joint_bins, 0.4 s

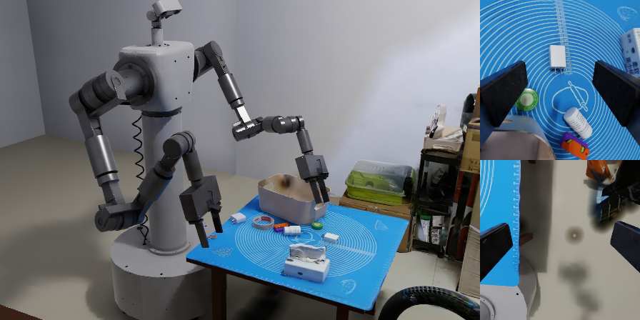R joints 121 -70 -82 -114 21 131 3, 398 -437 183, 26 -2 -97, -4 -100 1, 94. L joints -122 -103 135 -74 -11 72 -38, 655 37 145, 41 -37 -83, -26 -93 28, 61. Camera 941 -1679 931, -32 88 -34, 94 34 0

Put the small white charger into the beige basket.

128 128 128 128 128 128 128 255 108 120 151 205 110 67 120 165
